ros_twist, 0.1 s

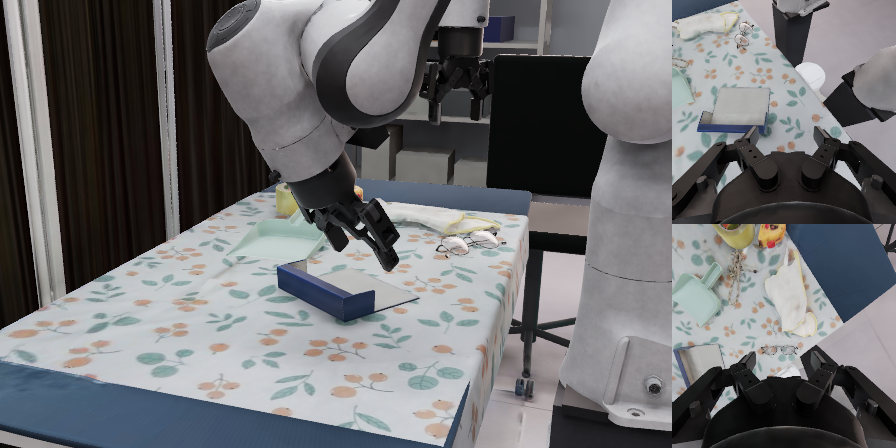R 312 -216 215, 1 -1 -100, -58 -82 0, 85. L 310 243 113, -25 -48 -84, -88 48 0, 85. Camera 15 1061 406, 36 -89 -28, -93 -38 0

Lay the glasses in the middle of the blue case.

right_twist: {linear: {x: -0.017, y: 0.023, z: -0.068}, angular: {x: 0.01, y: 0.01, z: 0.70}}
right_gripper: {position: 0.085}
left_twist: {linear: {x: 0.002, y: 0.001, z: 0.004}, angular: {x: 0.00, y: 0.00, z: 0.03}}
left_gripper: {position: 0.085}
